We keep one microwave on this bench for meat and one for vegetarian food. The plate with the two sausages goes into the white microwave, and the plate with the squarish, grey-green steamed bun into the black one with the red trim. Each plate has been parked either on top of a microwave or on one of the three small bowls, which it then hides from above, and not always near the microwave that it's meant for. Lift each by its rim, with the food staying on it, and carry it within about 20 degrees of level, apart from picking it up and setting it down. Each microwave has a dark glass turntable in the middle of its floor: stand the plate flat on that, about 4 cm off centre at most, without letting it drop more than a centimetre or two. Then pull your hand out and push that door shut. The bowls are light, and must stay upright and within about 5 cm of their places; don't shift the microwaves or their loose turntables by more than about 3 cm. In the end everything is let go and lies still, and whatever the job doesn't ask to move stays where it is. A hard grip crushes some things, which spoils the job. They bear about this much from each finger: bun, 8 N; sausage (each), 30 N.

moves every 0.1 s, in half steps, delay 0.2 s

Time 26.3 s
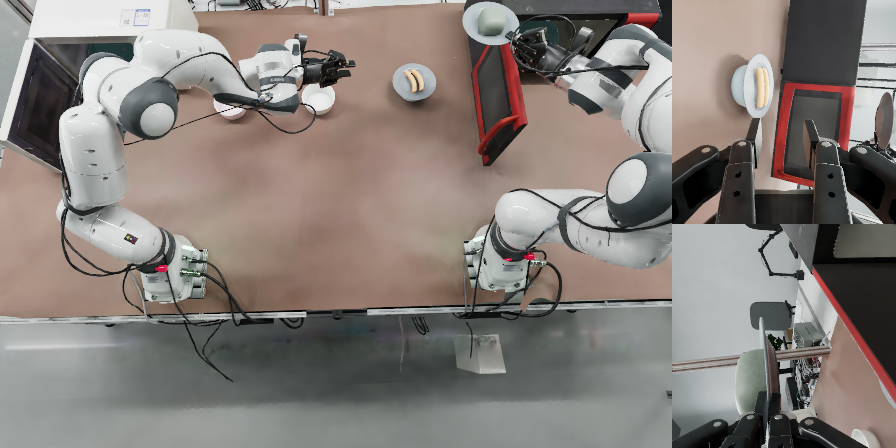C573 R616712446439520577510598482004e630636299 L511753453588534533532406511036e395661364

R588502491510516498495 L547562522498496506500
R568502490510512498495 L537554521498496504500
R572508492508512498495 L539556521498496504500
R578512494508512496495 L541560521498496504500
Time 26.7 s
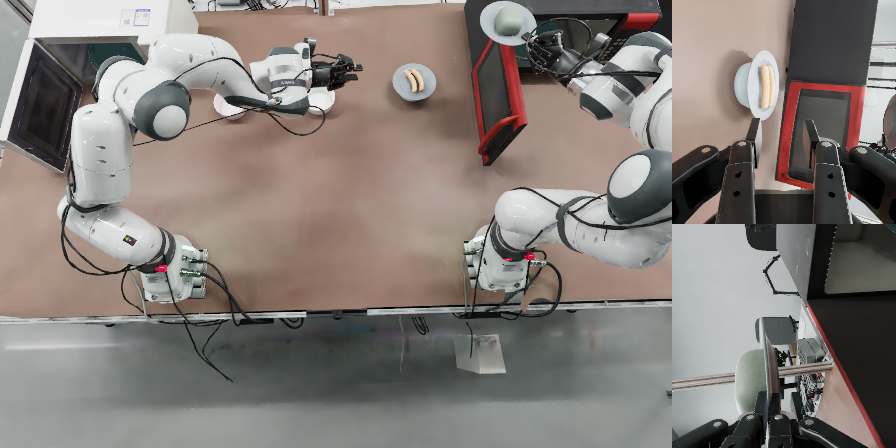C573 R627712445445518581508598484004e631636298 L517758454588535532533406512036e399667366

R592518499508514496495 L545564521498496506500
R572516500506510496495 L535554519498498506500
R576524502504510496495 L537558521498498506500
R580530505502512494495 L539560521498498504500
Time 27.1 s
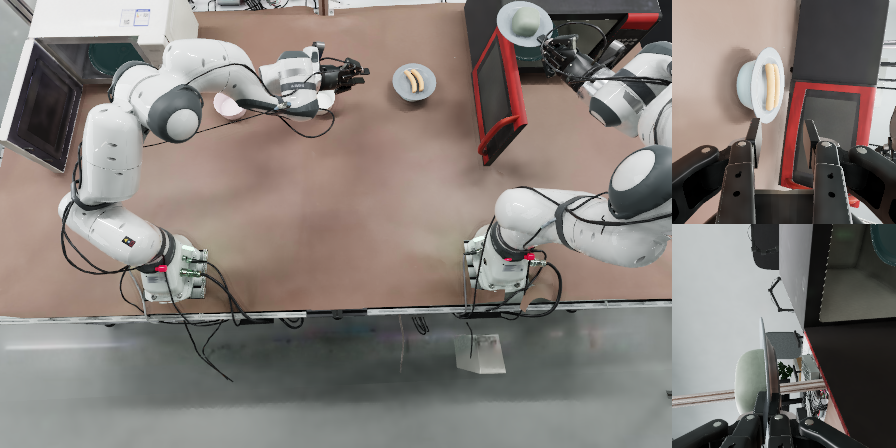C573 R637713444451515586506599485004e631636298 L523763454587536532534407512036e404673368

R594534505502514494495 L543566521496498506500
R596548503500514492495 L547572522496498506500
R592560503496512490495 L549576522496498506500
R584568501492510488495 L549574524496498506500
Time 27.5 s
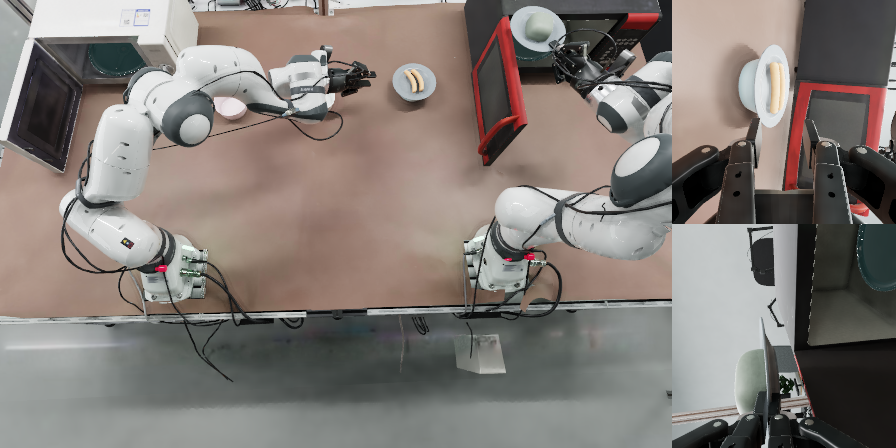C573 R647718443456516589504599485004e632635302 L529768455587537533535407513036e408679369

R566580512490508488495 L543570525498498506500
R551588522488506488495 L537564527
R541592529488506488495 L531558527
R533570529492506490495 L521546523
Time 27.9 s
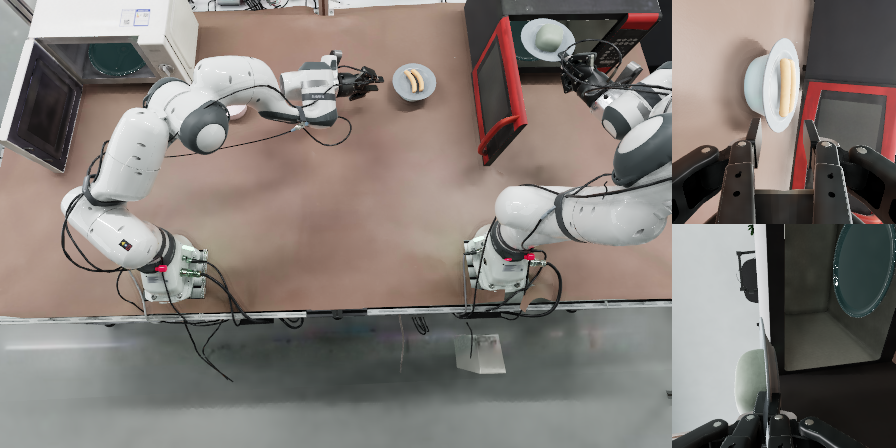C573 R657727442462521590505598480004e633634309 L536775456586539532537408513036e414688369

R533558539498508492495 L515542520
R529546547502510494495 L511538518
R526540549502510494495 L509538518
R523538547502510494495 L509538516
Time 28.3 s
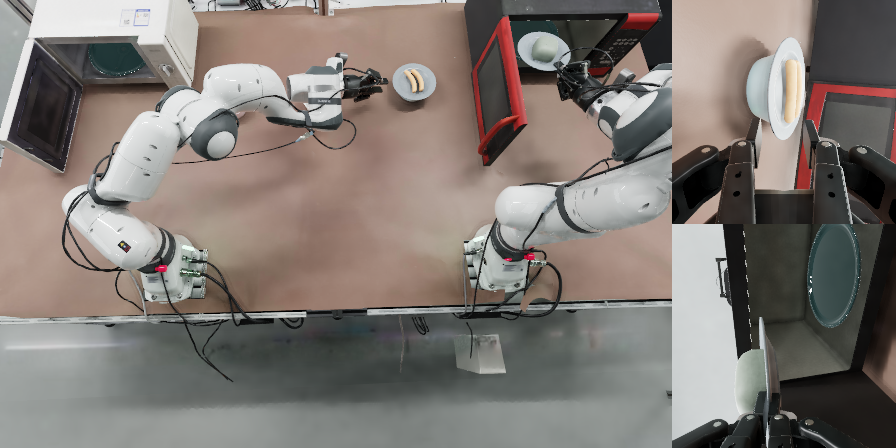C573 R661738444465527590507596474004e635634319 L540779457586539532537408513036e417695369

R521534541502508494495 L508538514
R519528537502508494495 L506536512
R519520529504506494495 L502534512
R517516529504506492495 L502532512
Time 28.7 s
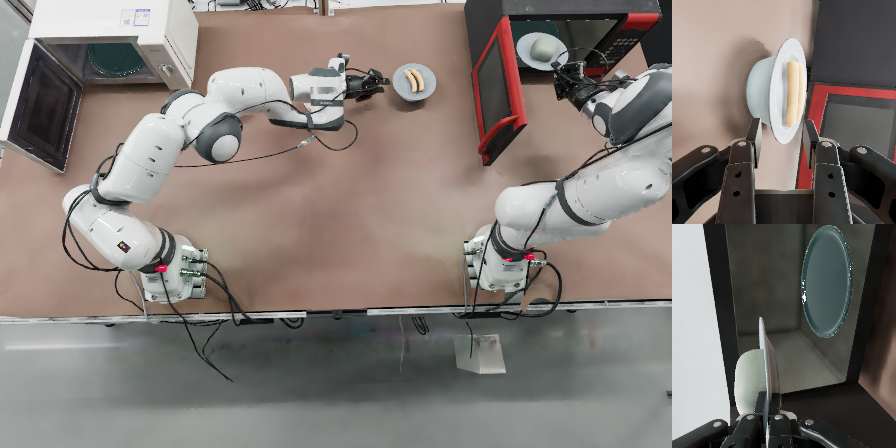C573 R662743448468528591506596473004e636634327 L541780458586539533537408513036e418698369

R517512529504506494495 L504534512
R517514529504508494495 L504536512
R517516531504508494495 L506538512
R515514526504506494495 L504536512
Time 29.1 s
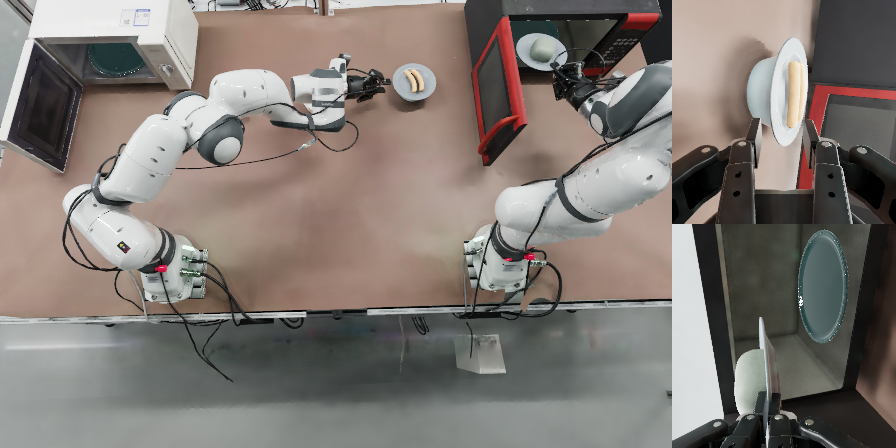C573 R663745450470528591506596473004e636635331 L542781458586539533536408513036e419701369

R513512522504504494495 L502534512
R513508520504504494495 L498530512
R513504518504504492495 L496528510
R513502518504504492495 L496526510
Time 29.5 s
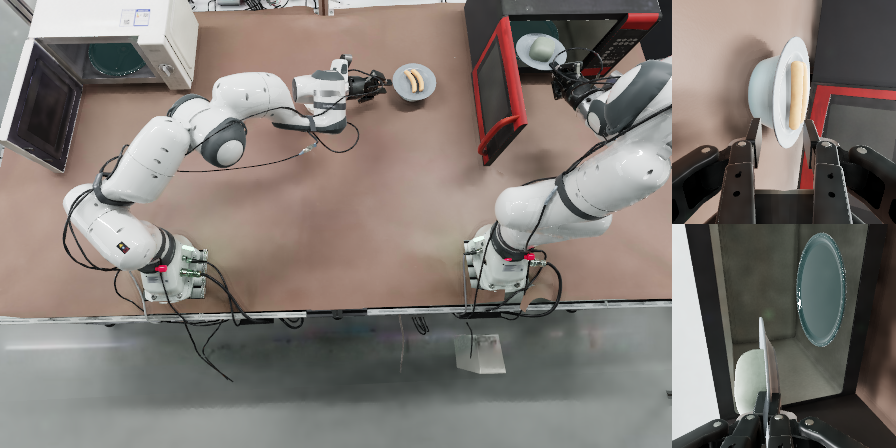C573 R664747451471528592505596472004e636635334 L543783459586539533536408513036e420703368

R511502516504504494495 L496526510
R510504514502502494495 L498524508
R506506510 L498518506
R504504506 L500510502
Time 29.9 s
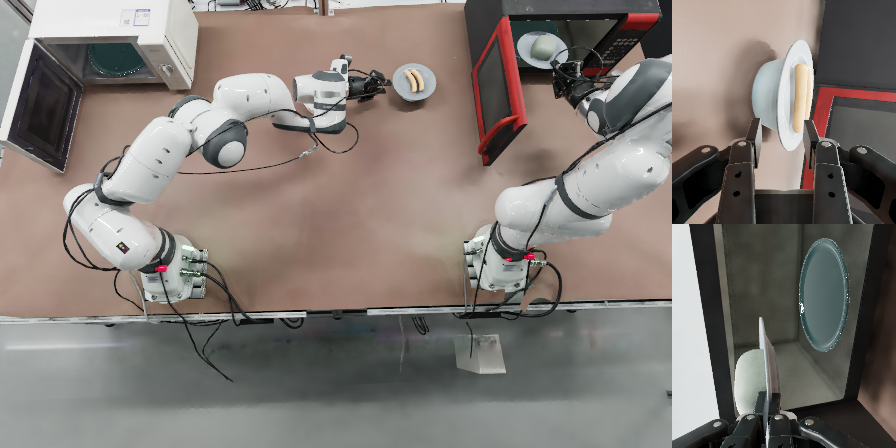C573 R665747452473527592507596474004e636635335 L543784459586540533538408513036e420704368

hold
L500496500
R500496498 L500494500
R498496496 L498496498
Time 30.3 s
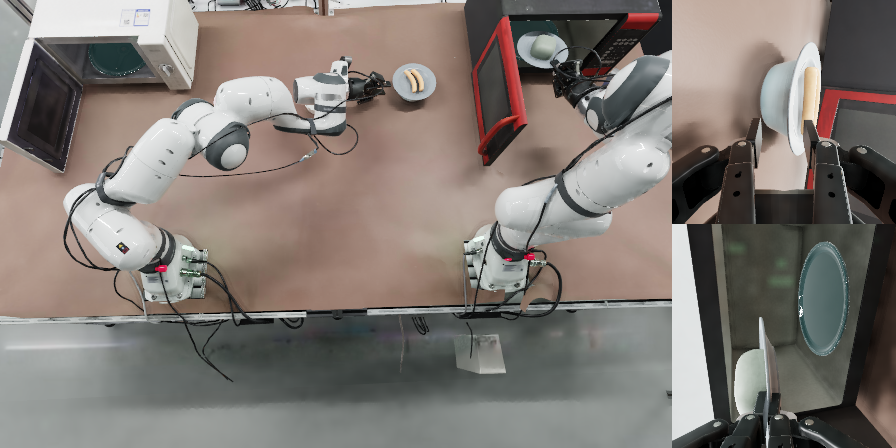C573 R665748454473528592508596474004e636636337 L543787460585540533538409514036e421706368

R498496496
R498496496
R498496496
R498496496
R498496496
R498496496
R504510510502504502495 L500500498
R509524524502510502495 L504500498
R515546544502514500495 L510502500
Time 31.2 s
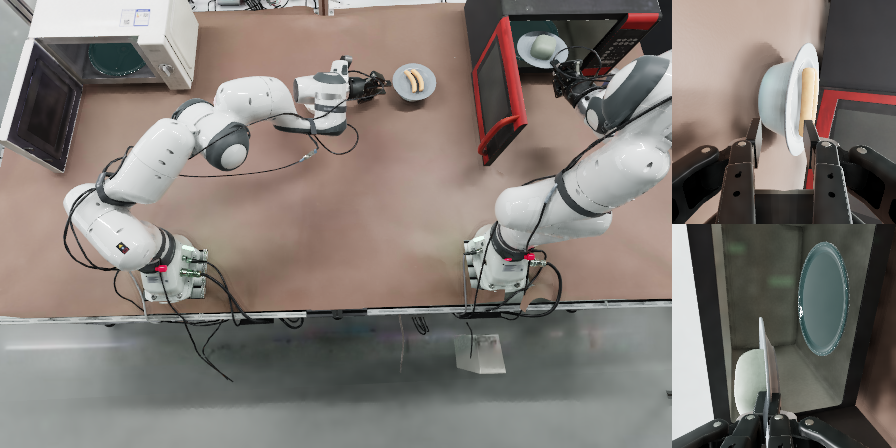C573 R665748454474527592508596474004e636636337 L543786460585540533538408514036e421706368

R516568561500516500495 L514504500
R520584575500516500495 L518506505
R516574563498510500495 L516506507
R518574569496508498495 L522508511
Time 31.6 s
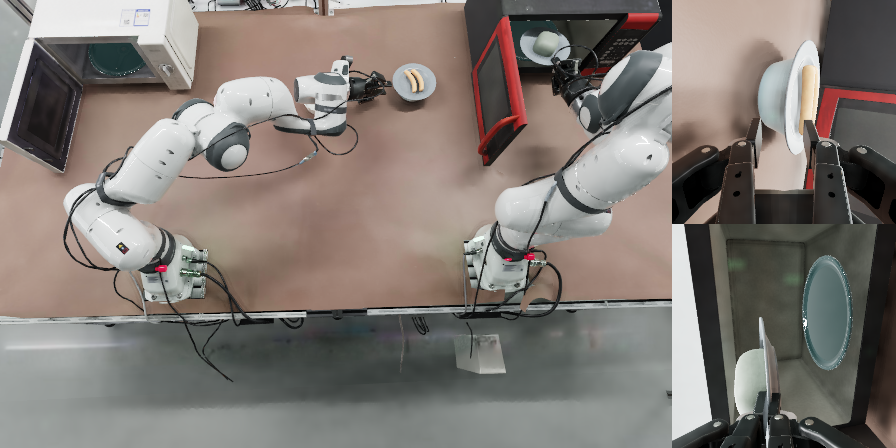C573 R667750458482524595504597477004e636637342 L544786460585541532538409514036e421707368

R522572573496510498495 L526512513
R525568583498514498495 L530512515
R518556567498510500495 L526512515
R514558572498508500495 L526512515
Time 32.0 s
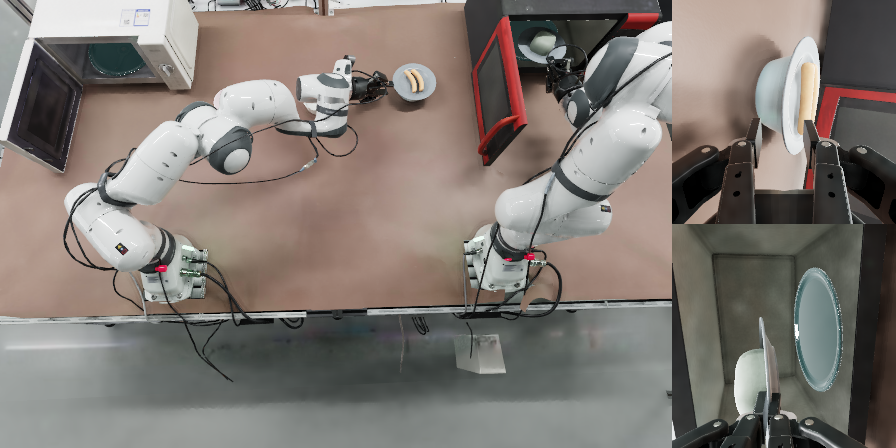C573 R671759468490524597502597477004e636643357 L546786460585542532539409515036e423710366

R514556578498508500495 L524512515
R515556589498508498495 L523512517
R510548572496506498495 L520510515
R508548578492504498495 L520510513
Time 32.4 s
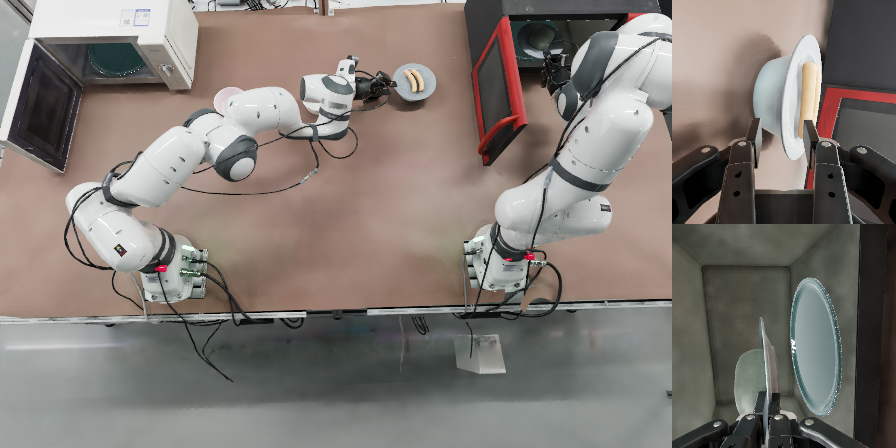C573 R672764477494523597501597477004e635648365 L548787460585542532539409515036e424715365

R505544584490502498495 L518510511
R507540592490502500495 L518508511
R505544594486502502495 L516508511
R503552592482502501495 L514506508
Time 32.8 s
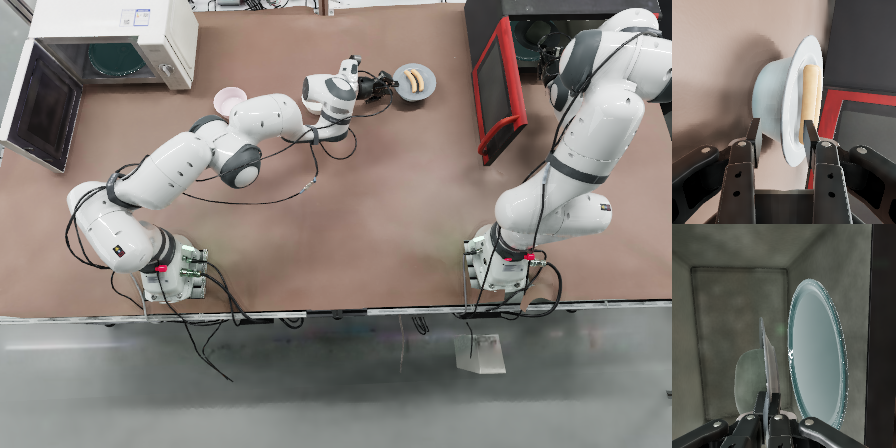C573 R672768487497524597502597476004e634653372 L550788461585542532539409515036e425721363

R504556576478502503495 L512506504502500496494
R504556560478502503495 L510504502502500496494
R505556542476500503495 L508502502502502496484
R505556530476500501495e505536530 L506502502502502498490
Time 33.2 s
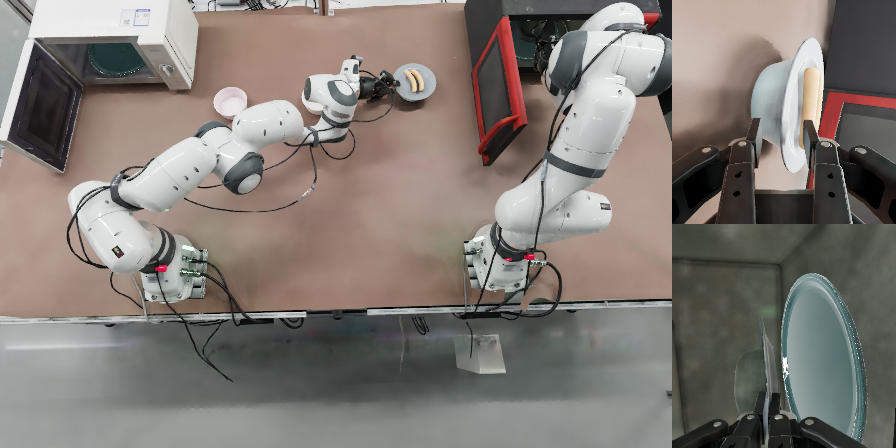C573 R672771499497530595503595470004e633658378 L551789462585542533539409515033e426726362

R505554518476498501495 L504502502502502498483
R504550512478496501495 L504502502500502498492
R508538508484496503495 L504498500500502498481
R512530504488498504495 L502492500500500498487
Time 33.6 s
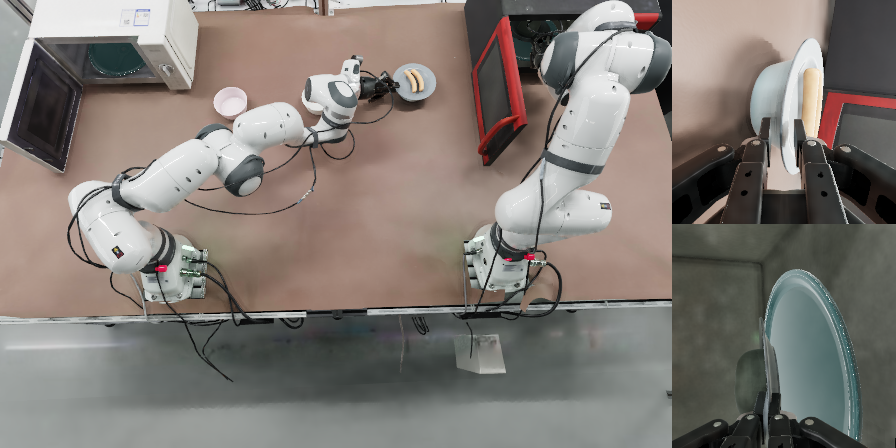C573 R672777503499538592502592462004e632662381 L552789463585542533539409515016e426728362

R512526502490498502495 L502490500500500498488
R510522502492498502495 L500492500500500500493
R508522502492496502514 L500484498502500494494
R506520502492496502511 L500476498502502490494
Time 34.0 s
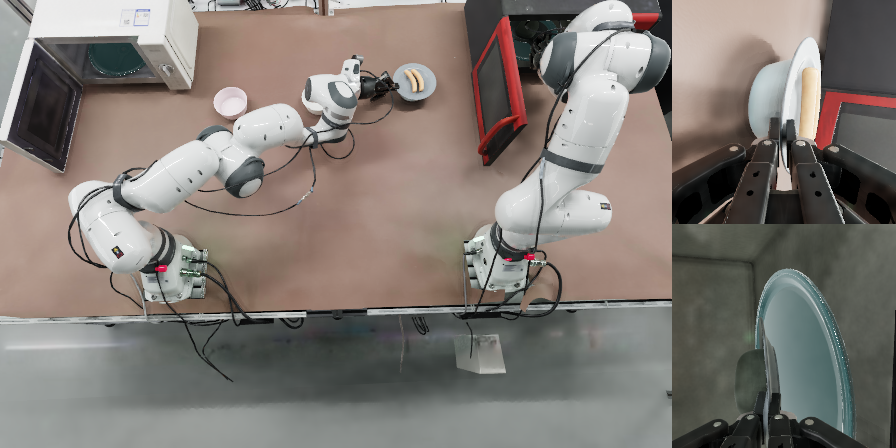C573 R672778503499541591502591459004e632663382 L552789463585541533538409514007e425730362

R506516492494498502511 L498460498505502482494
R505510478 L498446498507504478494
R501500454 L494434494505508478495
R498490430 L490426488505512480500
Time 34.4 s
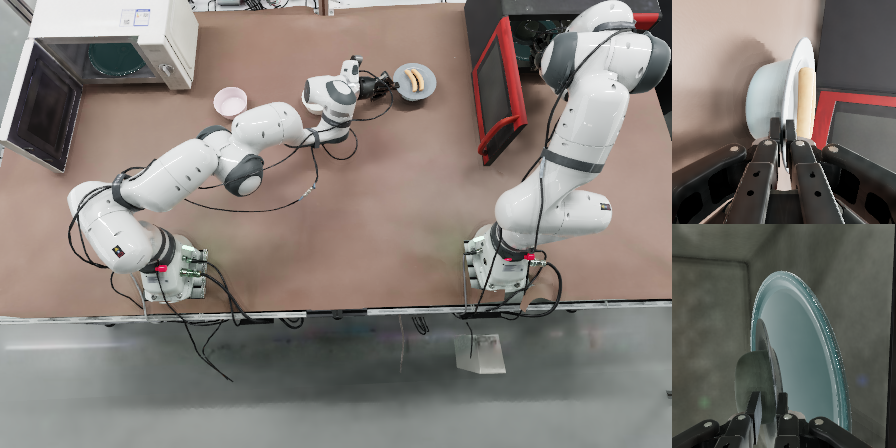C573 R673780503498543590502590457015e633663382 L552787463587536533534407512005e425729363

R495472406 L489424482503514482500
R493452390 L489420476502514486500
R490434386 L491424470500512488496
R487436404 L495436466500510490496
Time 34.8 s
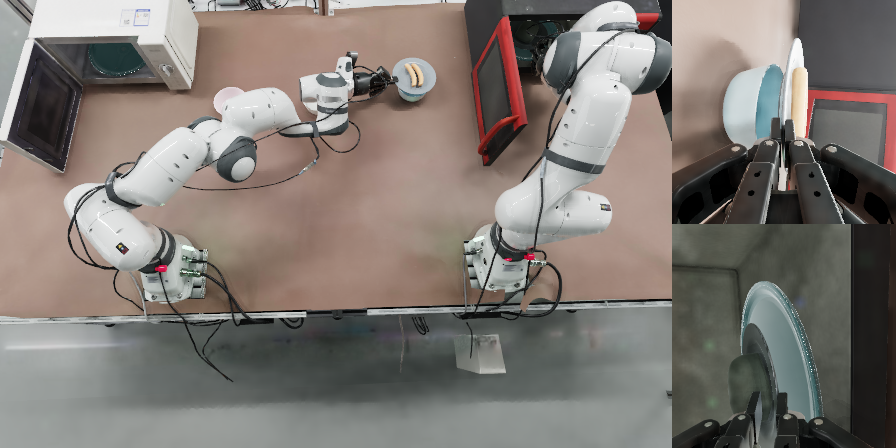C573 R675781498499545589500589455015e634661381 L551782465592526530525403507004e421722368

R483440411504496498500 L497444464500508492496
R483448419504494498500 L499450466500506492496
R482456425504494498500 L499452468500506492496
R484460431504494498500 L499452472500504492496
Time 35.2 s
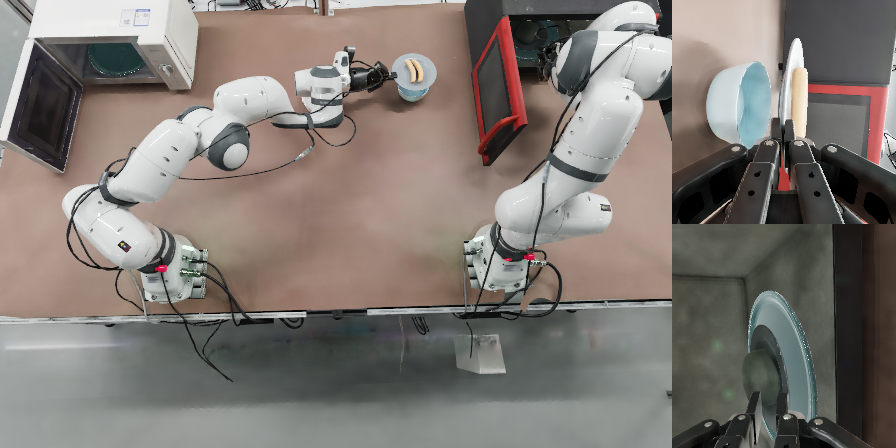C573 R676775488499546589500589454015e634654373 L549777465594523526522403506004e419715371

R484464437504496498500 L499452474500504492496
R484468443504496496500 L499452476502504494496
R483472453504496496500 L499454476502502494496
R483474455504496498500 L501458476502502494496
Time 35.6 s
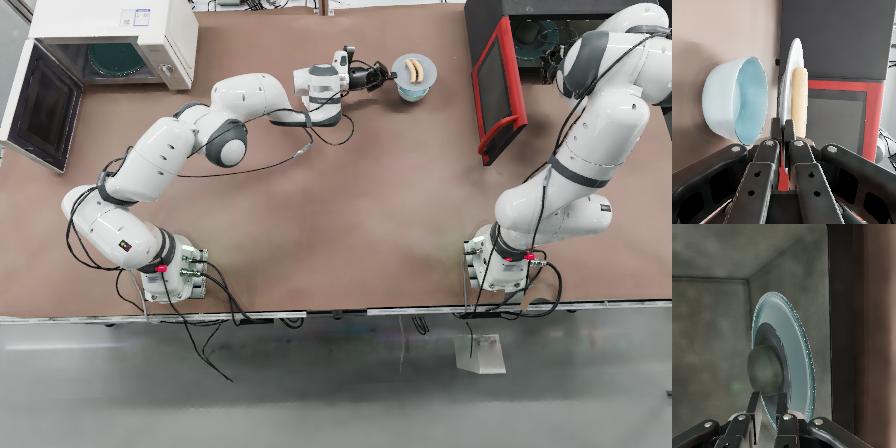C573 R676771482498546589500589454015e635649368 L549775464595522524521402506004e418712372

R485476458504496498500 L501460476
R487476456504496498500 L503460476
R487474456504496498500 L501460476
R487474458504496498500 L501466476
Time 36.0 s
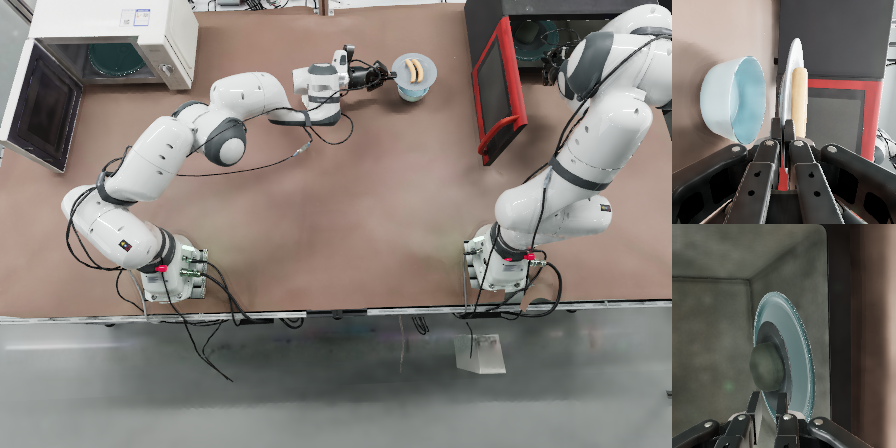C573 R675770479498546589500589454015e634648365 L549774464595521524520402505004e417711372

R485476464504496498500 L499484474
R485480468504496498500 L497506472
R485484470504496498500 L497526472498504506496
R485486472504496498500 L497538476498504506496
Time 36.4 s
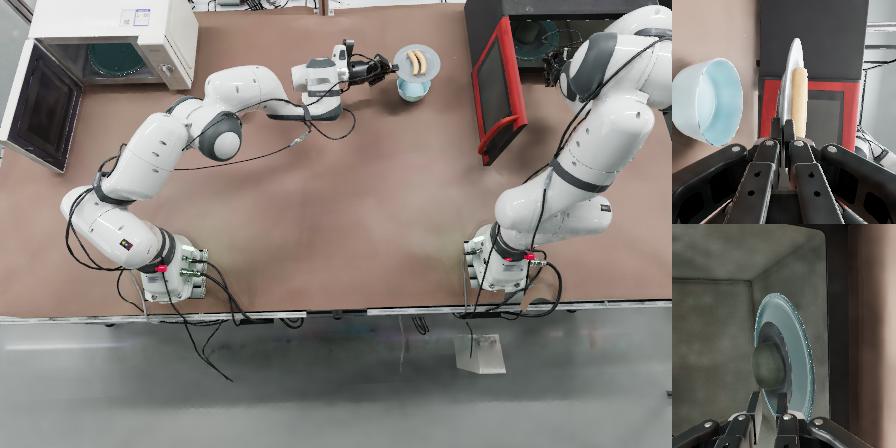C573 R676768477498545589500589455015e635646363 L549765464595516525516401504004e416706373

R485486472504496496500 L498534486
R487488474 L500520496
R491490478 L500506504
R492494486 L502498508
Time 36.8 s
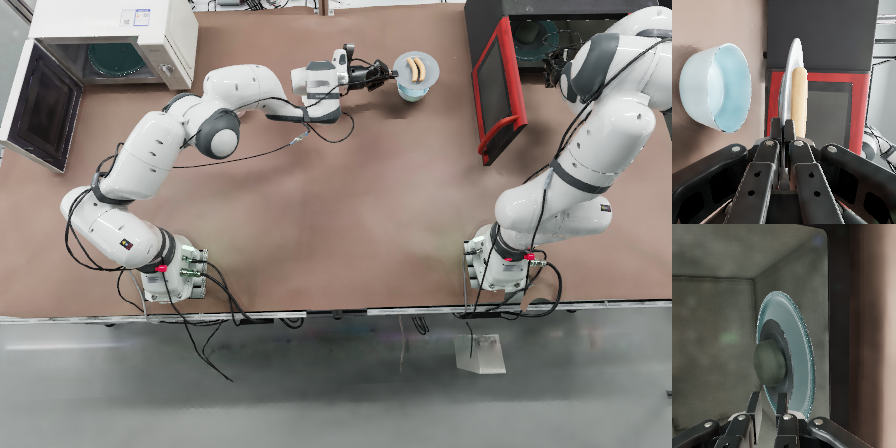C573 R675767476498544590501590456015e634646362 L549770460595519523519402505004e415704373

R496498496 L502498508
R498502502 L504498508
R500506506 L504498506
R500508506 L504500506
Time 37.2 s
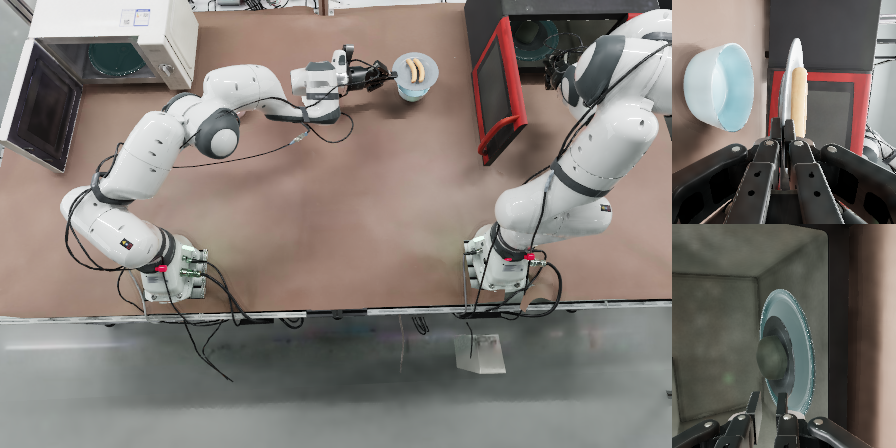C573 R674765473498543590502590457015e634644359 L548770460595519523519402505004e415704373

R502508506 L504502504
R504508506 L504504502
R504508506 L504506502
R504508504 L504506500
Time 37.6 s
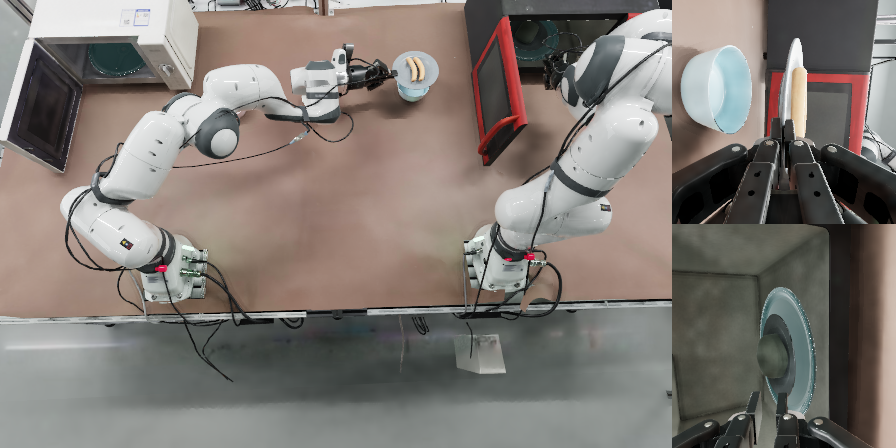C573 R673765473497543590502590457015e634644359 L548769461595519523518402504004e415704373

R504508506 L504506498
R504508506 L504504498
R504506506 L504502498
R504504506
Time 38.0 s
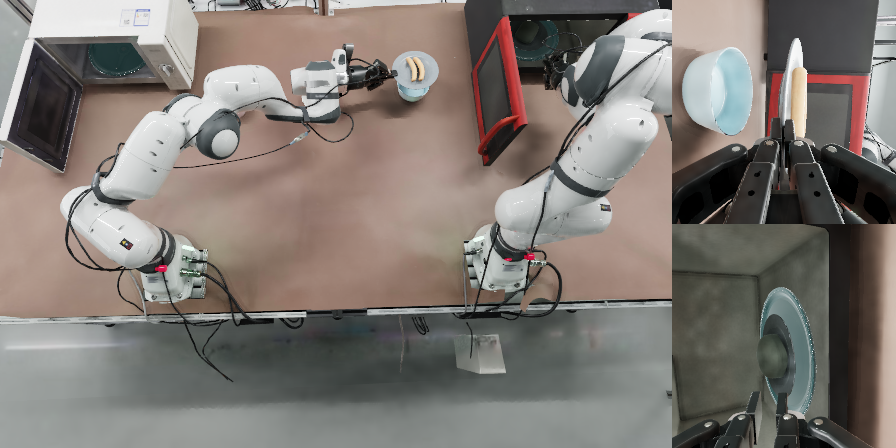C573 R673766473497543590502590457015e634644359 L549770461595519524518402504004e415705373

R504502506
R502502506
R502500504
hold
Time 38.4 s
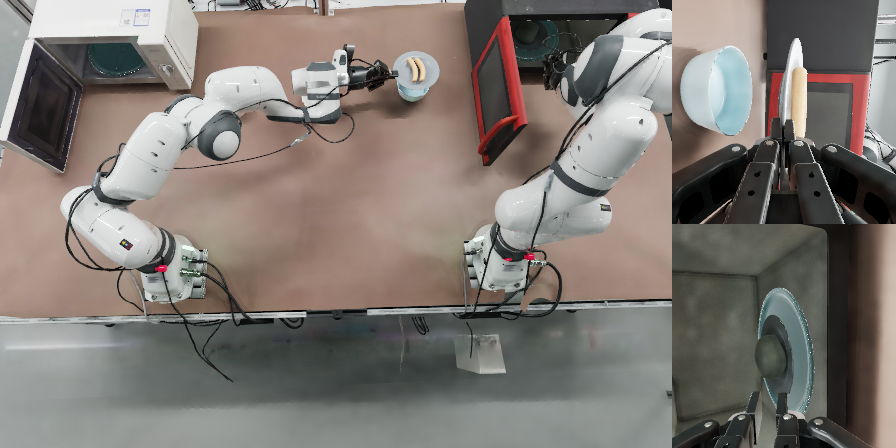C573 R674766474497544590502590456015e634644360 L549770461595518523518402504004e416706373

hold
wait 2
R492490492492498502500 L482500501
R484482487486494502500 L464500507498504500496
R467460475478490501500 L440500508
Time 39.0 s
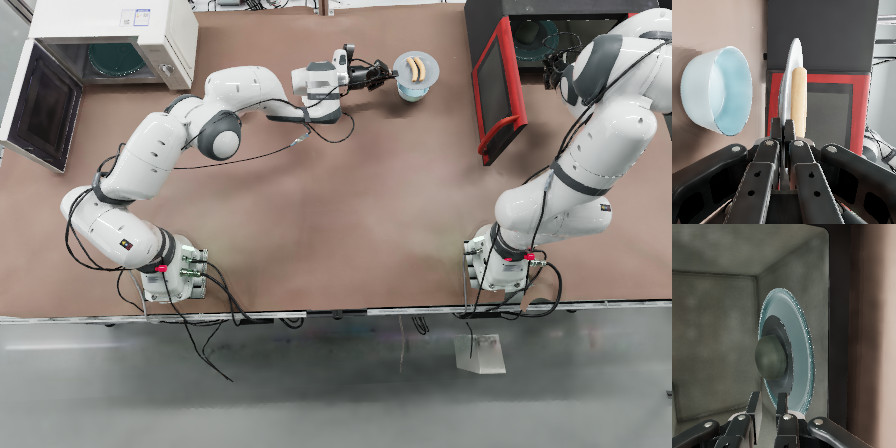C573 R674766474497544590503590456015e634644360 L549770461595519524518402504004e415706373

R451436464476486499500 L418498509498508500496
R441416456476484499500 L406496503500510502496
R434404448478486499500 L400490495500510502496
R430404438480486499500 L398486487502508502496
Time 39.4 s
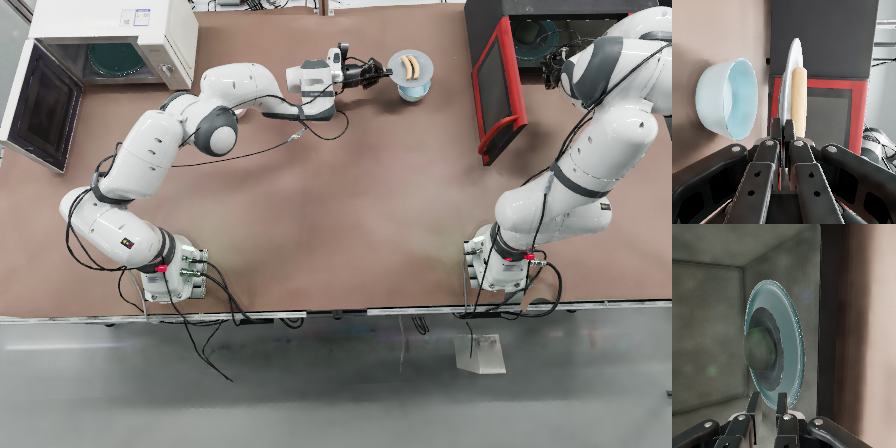C573 R671765472493554584505584446015e633642357 L543771465596518523517402505004e412704375

R426410428482486499500 L397486479502508504496
R442434436488490500500 L423486472502508504496
R444438434490490500500 L421486467502506504496
R442438430488490498500 L419488465504506504496
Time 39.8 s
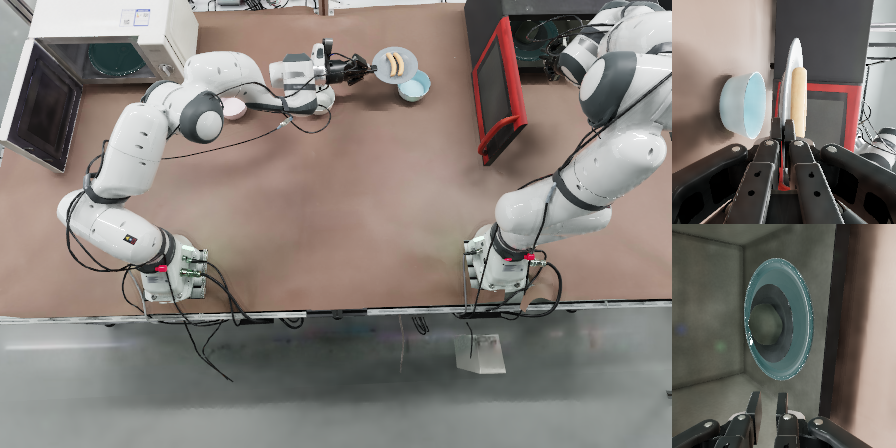C573 R663753468489563577510578438015e630637345 L530772468596518521517402506004e405697379

R436432426486490498500 L407488467504506502496
R446442438492492500500 L423488470504504502496
R442436436494492500491 L417486469
R444434430492490498491 L413484467
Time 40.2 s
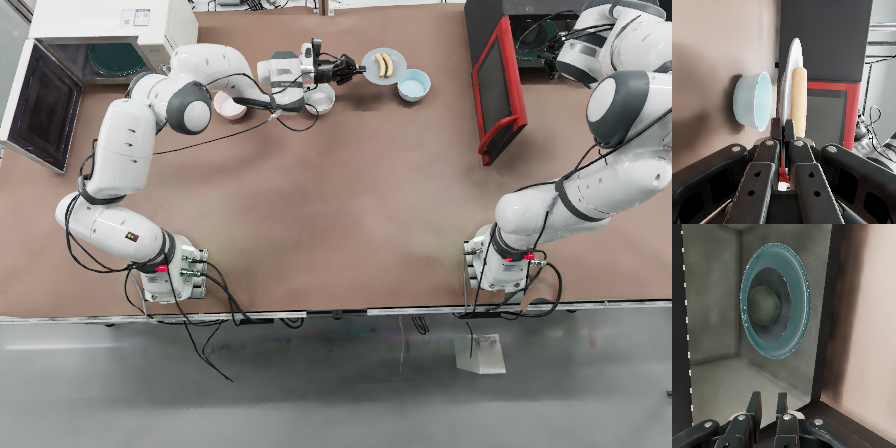C573 R655745462486569571513573433015e629634332 L519772468596519520518402506004e398690381

R442430426490490498492 L405484465
R452440436494494498500 L423482466
R450440432494494496495 L417482465504500500496
R452440428492494494495 L413484463504498502496
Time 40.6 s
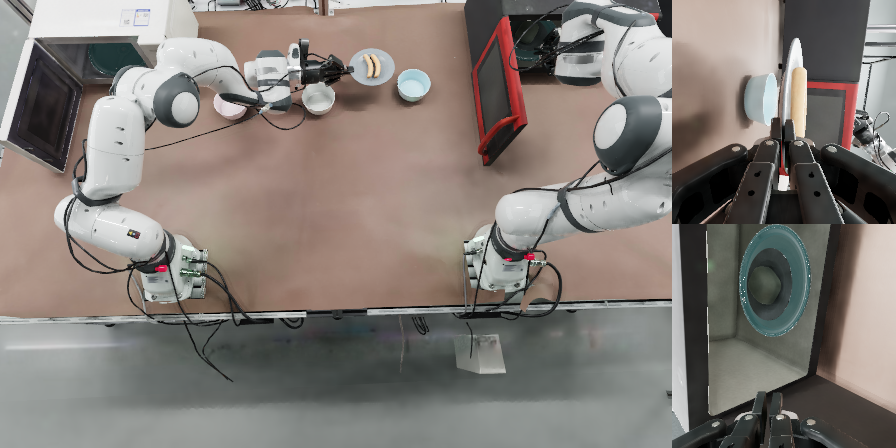C573 R648738457483572567516569430006e629633322 L511773468596519520518402506004e393686381

R444438422488492494500 L405484461
R456450433492494496500 L423482464
R454454431488494494500 L419480463504494500496
R450458426484494491500 L415480463504494500496
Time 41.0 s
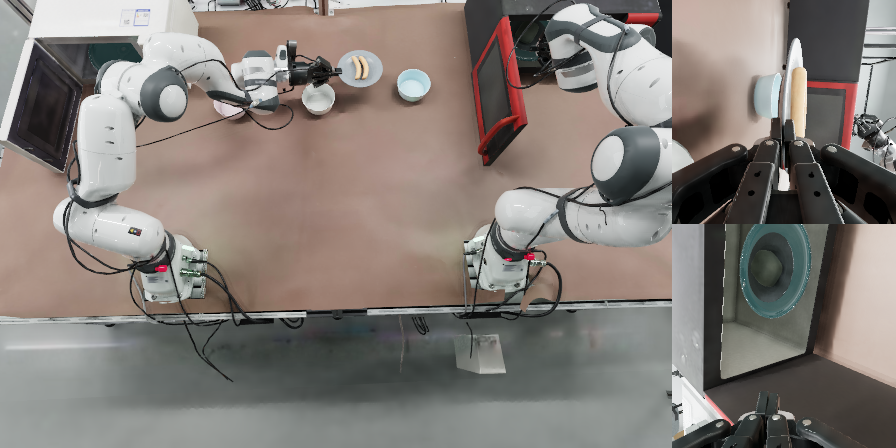C573 R641730452482575563519566427002e625634310 L500773467596520520519402506004e388681381

R442458424478496489498 L405480461504492500496
R458466437484498491498 L423478466504492498496
R456476439480500487498 L415476465504490498496
R452486438472502485498 L409476463504488498496
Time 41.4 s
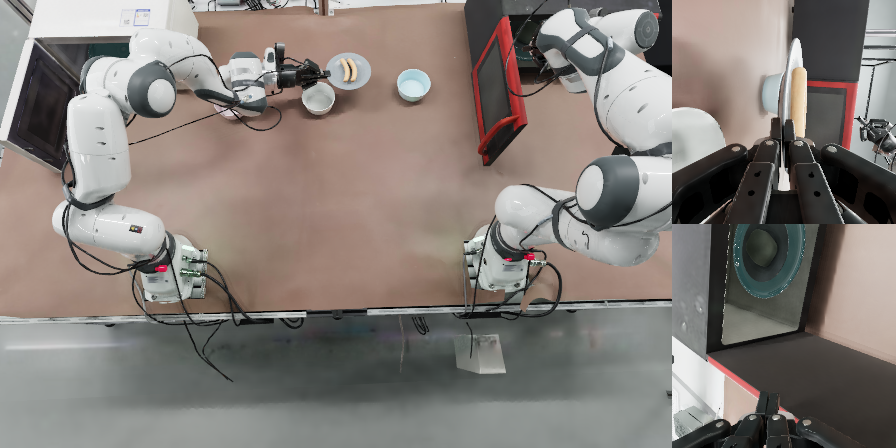C573 R631724446481580556523560423002e619636300 L490774465595521521520402506004e383676380

R450494440468504485498 L405478463504486498496
R449502452467506483498 L395478461504484498496
R455512463467508483498 L389478456504484498496
R465520471467508483498 L393476457504484500496
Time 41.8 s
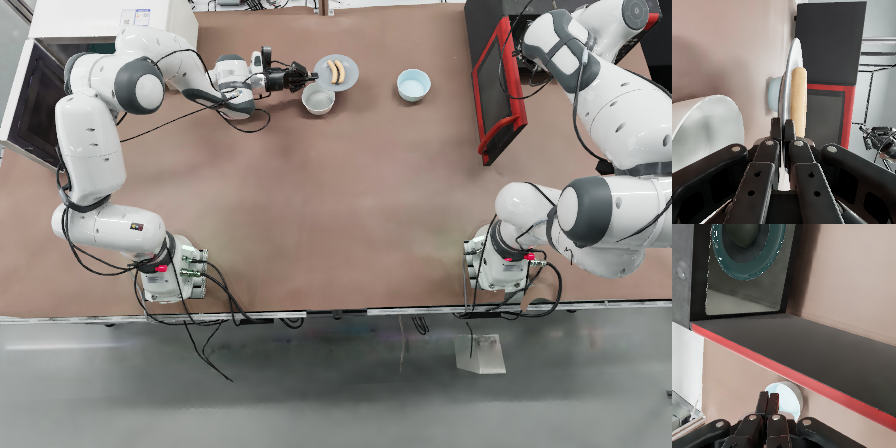C573 R622722439483587546525549416002e612638295 L480774463595521525520402507004e378671379

R471530477465510483498 L393476455504484500496
R472540485462510485498 L393474453506482500496
R476544493464510487498 L399474453506482500496
R482550495462510487498 L398476451506480500496
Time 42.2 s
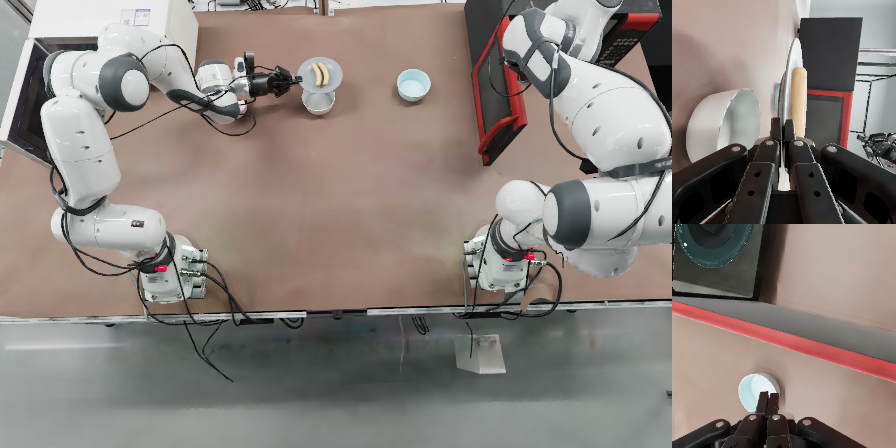C573 R612725434491595530524531408002e607639297 L464775460593522530520402509004e372666376

R490554496462510489498 L394476449506480500496
R496552494464510489498 L400476451506480500496
R514546492470508491498 L396476451506478500496
R532538489478506491498e516490551 L394476449506478502496
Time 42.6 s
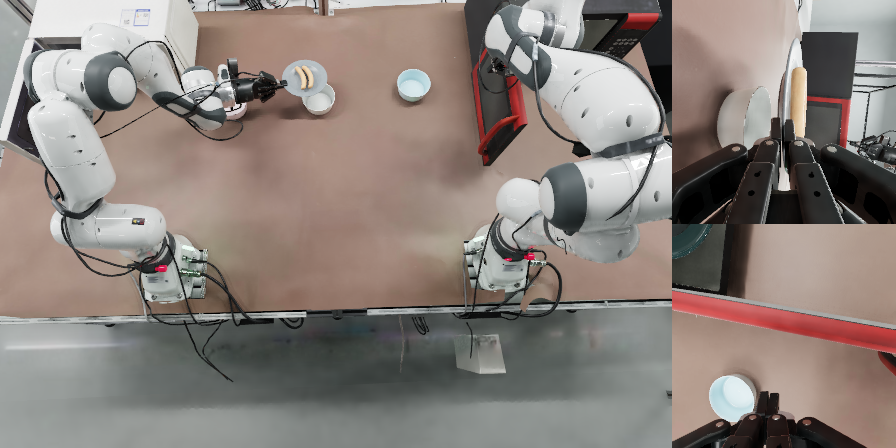C573 R607732432496599514521515403002e607637305 L451776456590522536519402510004e368661372

R542530485482504493498 L400476451506478502497
R553518484488502494498 L398476449506478502496
R559508482492502494498 L398476447506476502496
R559502484494500494498 L402476447506476502496
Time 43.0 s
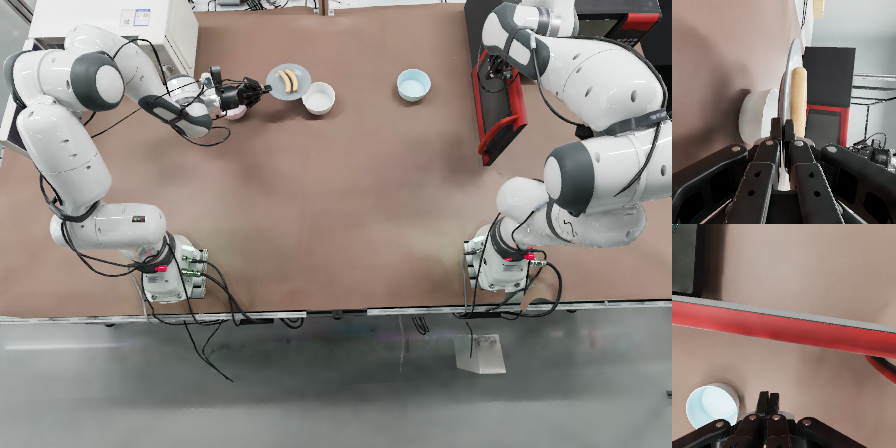C573 R610737431497600506519507402002e609635311 L440776453588523542519403512004e364657369

R565502482498498494498 L400476445506476502496
R571504480500496494498 L398476445506474502496
R571506478500496494498 L402476447506476502497
R587506481506496494498 L402476447506474502496
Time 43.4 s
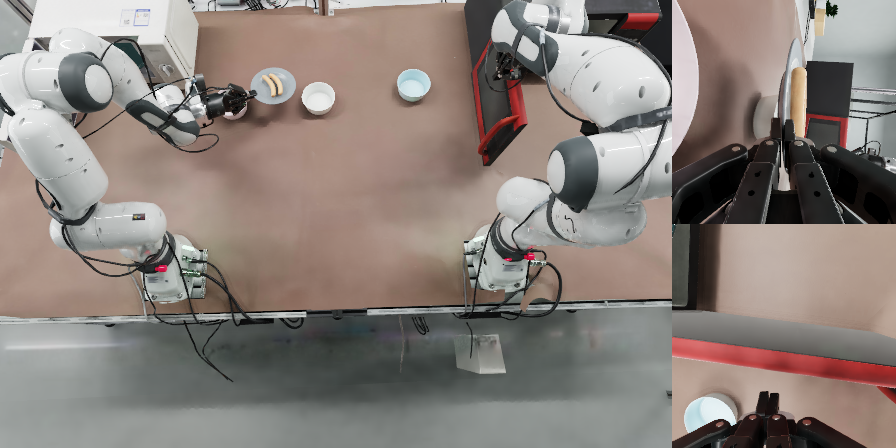C573 R616737431496600506518506402002e610635312 L427777448584524549519403515004e361653365

R601504485512494494498 L402474447506474502496
R610504487516494495498 L404474447508474502496
R618502494518496495498 L404474445508474504496
R616500498520496497498 L404476447508474504496
